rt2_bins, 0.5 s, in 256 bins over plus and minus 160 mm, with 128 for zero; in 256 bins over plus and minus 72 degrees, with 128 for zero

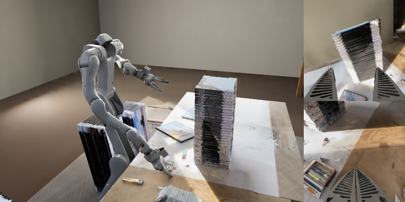R 568 -213 17, 57 25 -78, 42 -91 1, 0. L 364 254 485, 94 -1 -35, -12 -95 -29, 119. Camera 967 -1663 1095, -32 88 -34, 94 35 0

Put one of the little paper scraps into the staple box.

0 97 122 127 128 128 107 255 128 128 128 128 128 128 3
